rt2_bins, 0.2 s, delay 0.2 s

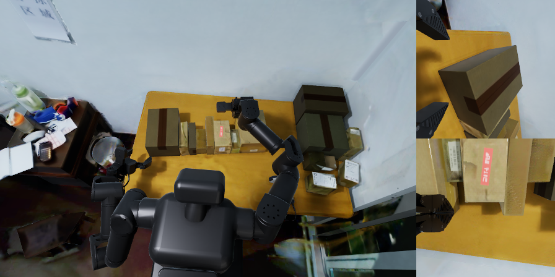R 645 -145 155, 33 5 -94, 93 13 34, 0. L 368 341 113, 76 -22 -61, -27 -96 1, 108. Camera -137 -35 1259, 48 2 -88, 9 -100 2

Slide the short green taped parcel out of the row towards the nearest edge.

0 129 128 106 128 128 127 255 128 128 128 128 128 128 0
